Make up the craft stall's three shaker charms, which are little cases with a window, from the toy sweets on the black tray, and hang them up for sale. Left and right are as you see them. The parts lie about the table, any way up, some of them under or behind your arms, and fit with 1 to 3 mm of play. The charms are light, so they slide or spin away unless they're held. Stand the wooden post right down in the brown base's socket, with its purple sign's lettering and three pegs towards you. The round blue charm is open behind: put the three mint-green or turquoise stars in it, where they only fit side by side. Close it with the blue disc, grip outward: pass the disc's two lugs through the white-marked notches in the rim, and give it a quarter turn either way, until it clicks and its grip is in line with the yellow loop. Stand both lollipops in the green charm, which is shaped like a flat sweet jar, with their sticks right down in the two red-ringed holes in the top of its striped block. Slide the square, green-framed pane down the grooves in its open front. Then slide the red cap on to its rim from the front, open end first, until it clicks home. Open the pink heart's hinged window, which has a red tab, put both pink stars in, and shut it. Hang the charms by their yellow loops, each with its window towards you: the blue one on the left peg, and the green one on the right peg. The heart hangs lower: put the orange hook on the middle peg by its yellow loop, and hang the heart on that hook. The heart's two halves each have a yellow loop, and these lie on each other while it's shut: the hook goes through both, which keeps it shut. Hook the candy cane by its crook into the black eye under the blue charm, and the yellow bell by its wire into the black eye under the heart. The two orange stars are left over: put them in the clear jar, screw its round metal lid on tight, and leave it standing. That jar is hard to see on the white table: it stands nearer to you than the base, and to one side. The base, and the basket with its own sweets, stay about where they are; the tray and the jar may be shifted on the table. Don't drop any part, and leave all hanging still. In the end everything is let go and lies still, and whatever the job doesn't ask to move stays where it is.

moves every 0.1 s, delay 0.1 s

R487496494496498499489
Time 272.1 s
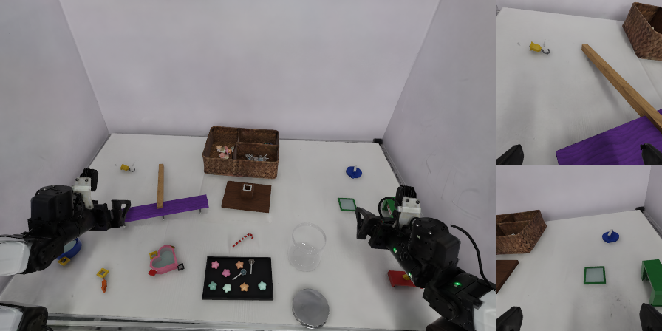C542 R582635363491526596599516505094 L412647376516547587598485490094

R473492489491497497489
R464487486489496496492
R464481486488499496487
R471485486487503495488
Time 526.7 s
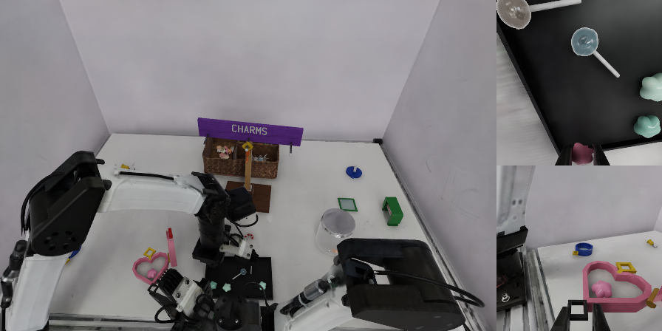C542 R458637313409505542542496591016 L483667345498600499478499402016

L503492501
hold
L500504499
L500505499
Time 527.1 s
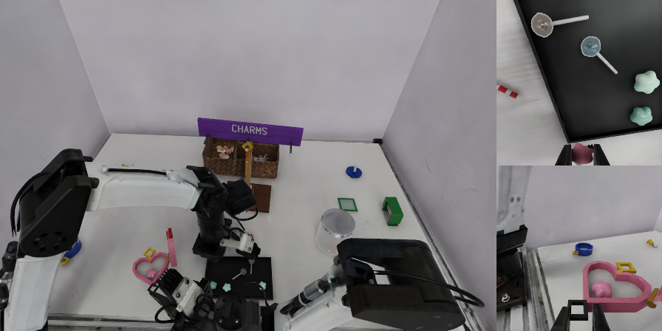C542 R458637313409505542542496591016 L484663346502600501478502403016

L500505499
L500505499
L500504499
L500504499
L500504499
L500504499
L500504499
L497496505500492499500
L495487511500484498500
L492479517500477496500
L491472520500472495500
L492465520501471494500
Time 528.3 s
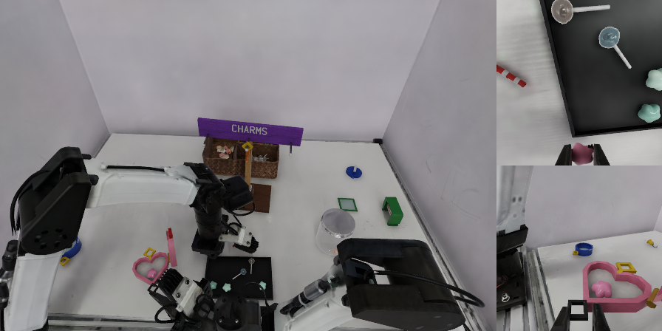C542 R458637313409505542542496591016 L482662349502600501489501401016

L494459519502470493500
L494455518503470492500
L493455517502470492500
L492457517502469493500
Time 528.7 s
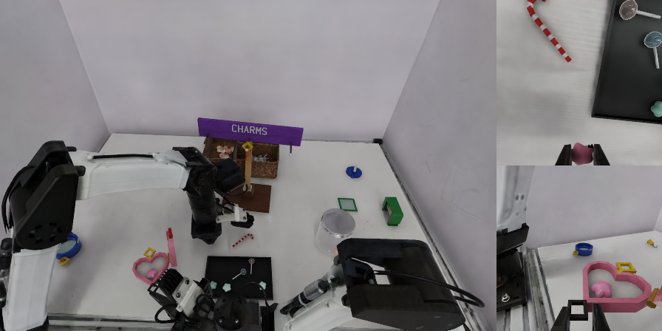C542 R458637313409505542542496591016 L480654356506600504518503402016

L491459518501469493500
L491460517502469493500
L490459517502469493500
L487459513502472494500
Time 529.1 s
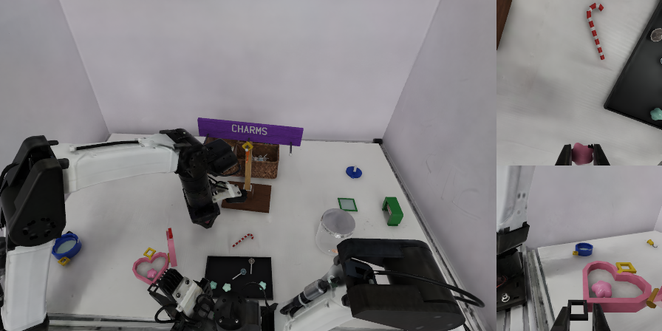C542 R458637313409505542542496591016 L477646362509599507544502410016

L485458510502475494500
L478461500502482496500
L472463492502488497500
L467467481502496498500
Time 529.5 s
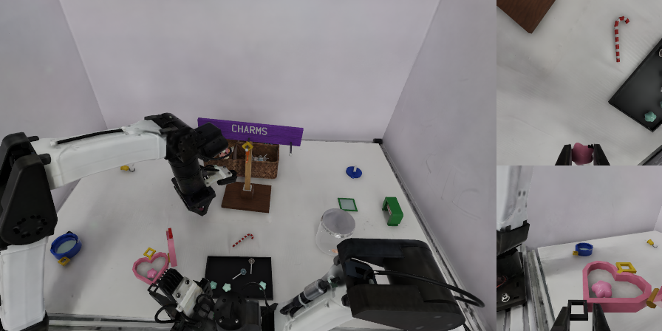C542 R458637313409505542542496591016 L474639364511599509558501419016

L461474473501502501500
L464484472500504503500
L465490470499509504500
L465494469499513504500
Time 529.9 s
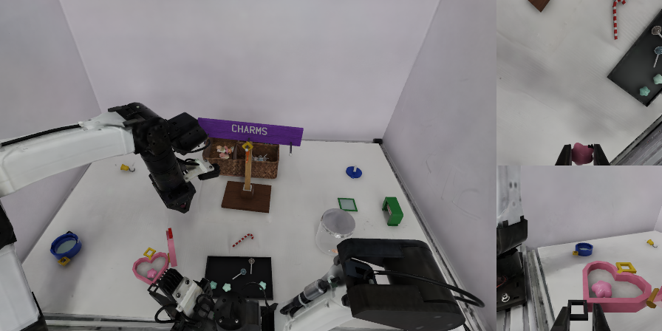C542 R458637313409505542542496591016 L464630357512599511557502418016

L462495466499515505500
L463491463500518505500
L466490461500521505500
L472493466499519505500
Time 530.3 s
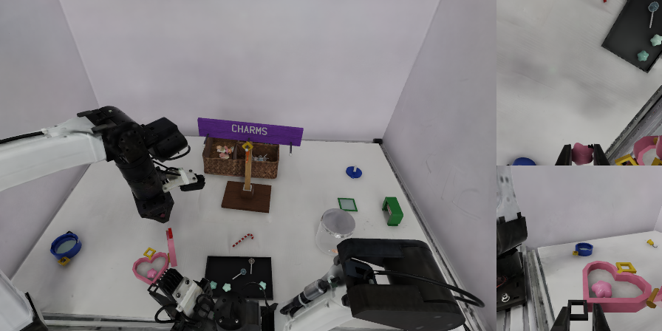C542 R458637313409505542542496591016 L454627348510599509544503410016

L474496465499521506500
L477498462498524506500
L482500469498519506500
L486498470498520506500
